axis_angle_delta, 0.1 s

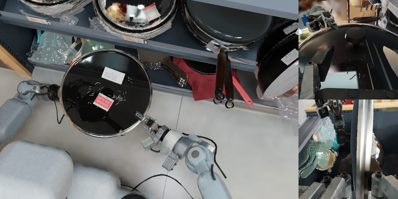R 311 -117 358, 41 89 -19, 6 18 98, 14. L 356 51 284, 7 -94 34, 100 8 1, 72. Camera 90 -231 1524, 23 5 -97, 22 -98 0

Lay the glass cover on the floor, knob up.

right position: 0.0 0.0 0.0; gripper: 0.0
left position: 0.0 -2.5 0.9; rotation: 0.98 -0.13 -0.17 0.5; gripper: 7.2
